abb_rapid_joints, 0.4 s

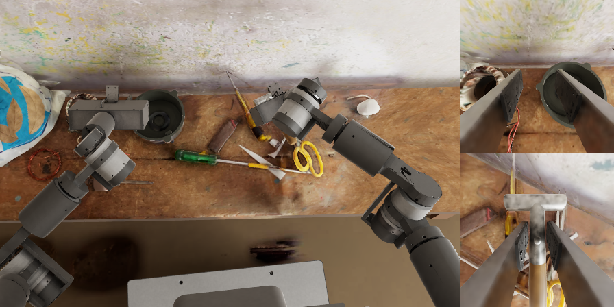R joints 157 -97 22 43 48 -71 -153, 575 -159 75, 32 13 -94, 36 -93 0, 21. L joints -122 -91 142 -85 5 78 -47, 605 213 130, 64 -5 -77, -9 -100 -1, 38. Camera 76 0 1195, 33 -3 -94, -10 -100 0
T_ROB_R: MoveAbsJ [157.1,-97.4,22.0,43.2,47.8,-71.0,-153.3], vmax, fine, tool0;
T_ROB_R: g_MoveTo 20.8;
T_ROB_L: MoveAbsJ [-121.6,-91.0,141.5,-84.9,5.3,78.3,-47.3], vmax, fine, tool0;
T_ROB_L: g_MoveTo 38.2;

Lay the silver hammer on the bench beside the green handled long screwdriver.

T_ROB_R: MoveAbsJ [156.7,-98.5,21.1,43.9,47.9,-70.9,-153.7], vmax, fine, tool0;
T_ROB_R: g_MoveTo 0.0;
